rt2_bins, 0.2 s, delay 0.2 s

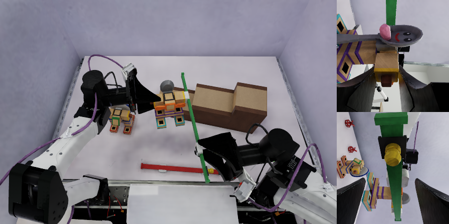R 84 -48 293, -17 99 0, 2 0 100, 79. L 241 82 309, 17 -99 -2, 0 -2 100, 31. Camera -110 32 836, 51 2 -86, 1 -100 -2

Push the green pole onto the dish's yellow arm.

0 127 128 128 128 128 128 7 128 128 128 128 128 128 255
